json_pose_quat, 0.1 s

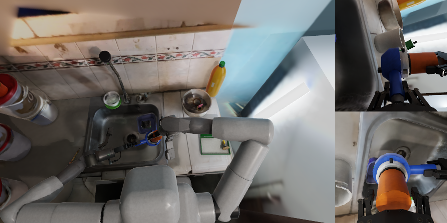R 351 10 330, 16 33 -93, -32 91 26, 70. L 337 119 275, 34 -91 -26, -16 -32 93, 24. Camera 42 -45 1238, 45 -2 -89, -8 -100 -2
{"right": {"position": [0.351, 0.010, 0.330], "rotation": [0.105, -0.151, 0.971, 0.152], "gripper": 0.070}, "left": {"position": [0.337, 0.119, 0.275], "rotation": [0.581, 0.791, 0.038, 0.185], "gripper": 0.024}}

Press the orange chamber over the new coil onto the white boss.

{"right": {"position": [0.350, 0.008, 0.334], "rotation": [0.104, -0.152, 0.971, 0.152], "gripper": 0.072}, "left": {"position": [0.337, 0.120, 0.274], "rotation": [0.580, 0.792, 0.038, 0.187], "gripper": 0.000}}
